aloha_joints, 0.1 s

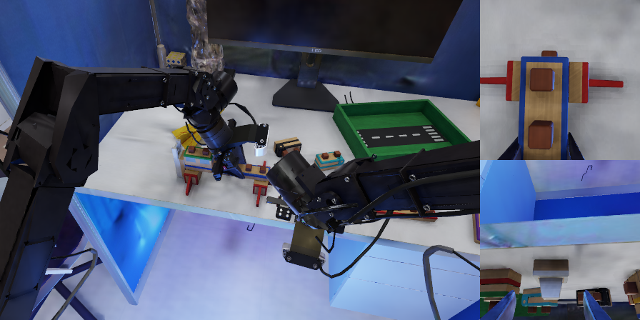R joints 41 92 46 -20 33 -127, 302 -147 41, 57 -17 -80, 29 96 0, 52. L joints -28 135 111 -52 23 69, 407 -9 44, -3 -48 -87, -98 18 -6, 31. Camera -57 8 536, 71 -2 -71, 0 -100 3
[-0.494, 2.350, 1.941, -0.903, 0.406, 1.199, 0.36, 0.716, 1.609, 0.800, -0.353, 0.573, -2.217, 0.60]

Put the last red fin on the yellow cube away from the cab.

[-0.502, 2.359, 1.942, -0.925, 0.480, 1.180, 0.00, 0.714, 1.607, 0.802, -0.351, 0.575, -2.218, 0.61]
